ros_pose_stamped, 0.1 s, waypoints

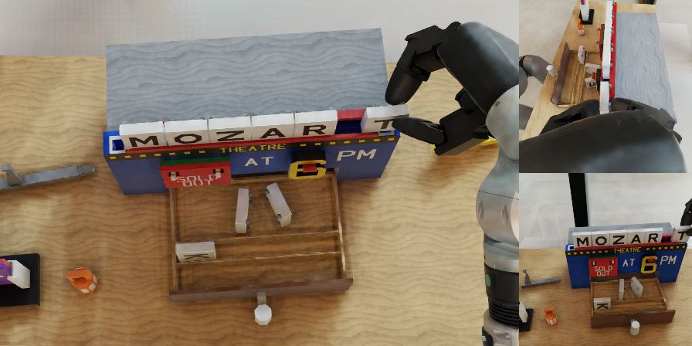R 408 -126 233, -12 74 -67, 99 14 -2, 12, tips -25 70 123, -24 89 121, -58 39 54. L 376 268 150, 12 -53 -84, 98 21 1, 27, tips 14 62 126, 13 92 124, 46 35 50. Camera 144 -8 880, 31 0 -95, 2 -100 0
right_pose: {position: {x: 0.4079, y: -0.1261, z: 0.2330}, orientation: {x: -0.601, y: -0.687, z: -0.259, w: 0.316}}
right_gripper: {position: 0.0119}
right_thumb: {thumb_x: -0.0250, thumb_y: 0.0700, thumb_z: 0.1229}
right_index: {index_x: -0.0244, index_y: 0.0893, index_z: 0.1211}
right_middle: {middle_x: -0.0578, middle_y: 0.0391, middle_z: 0.0535}
left_pose: {position: {x: 0.3760, y: 0.2677, z: 0.1498}, orientation: {x: 0.604, y: 0.745, z: -0.176, w: 0.224}}
left_gripper: {position: 0.0268}
left_thumb: {thumb_x: 0.0137, thumb_y: 0.0623, thumb_z: 0.1257}
left_index: {index_x: 0.0128, index_y: 0.0921, index_z: 0.1239}
left_middle: {middle_x: 0.0464, middle_y: 0.0349, middle_z: 0.0504}

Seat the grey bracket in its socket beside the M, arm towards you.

right_pose: {position: {x: 0.4064, y: -0.1151, z: 0.2340}, orientation: {x: -0.606, y: -0.685, z: -0.256, w: 0.314}}
right_gripper: {position: 0.0000}
right_index: {index_x: -0.0245, index_y: 0.0895, index_z: 0.1212}
left_pose: {position: {x: 0.3761, y: 0.2680, z: 0.1497}, orientation: {x: 0.602, y: 0.747, z: -0.175, w: 0.222}}
left_gripper: {position: 0.0322}
left_thumb: {thumb_x: 0.0136, thumb_y: 0.0626, thumb_z: 0.1256}
left_index: {index_x: 0.0126, index_y: 0.0915, index_z: 0.1237}
